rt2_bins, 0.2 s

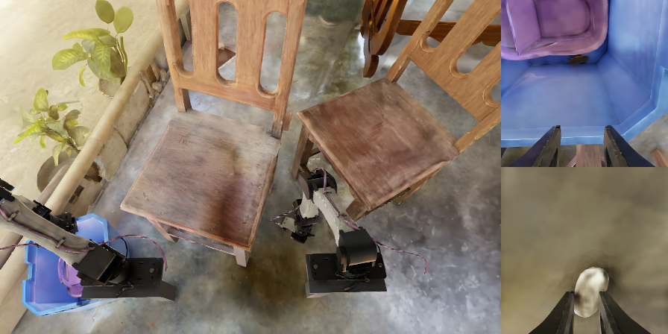R 223 -275 18, -4 -1 -100, 88 -48 -3, 17. L 153 569 354, 4 2 -100, 97 24 4, 30. Camera -134 -44 1367, 47 -1 -88, -2 -100 0

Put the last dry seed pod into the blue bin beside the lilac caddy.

0 128 128 128 128 128 128 210 128 128 128 128 128 128 170
